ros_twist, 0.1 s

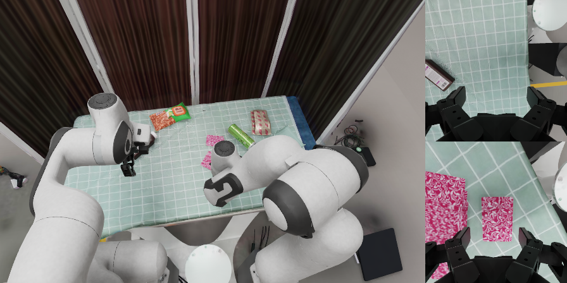R 333 -58 56, 2 -1 -100, -91 42 -2, 68. L 325 258 301, -1 1 -100, -100 -2 1, 85. Camera -105 10 1126, 53 -3 -85, -4 -100 2

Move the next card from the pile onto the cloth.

right_twist: {linear: {x: -0.002, y: -0.002, z: 0.045}, angular: {x: 0.00, y: 0.00, z: 0.00}}
right_gripper: {position: 0.068}
left_twist: {linear: {x: 0.000, y: 0.000, z: 0.000}, angular: {x: 0.00, y: 0.00, z: 0.00}}
left_gripper: {position: 0.085}
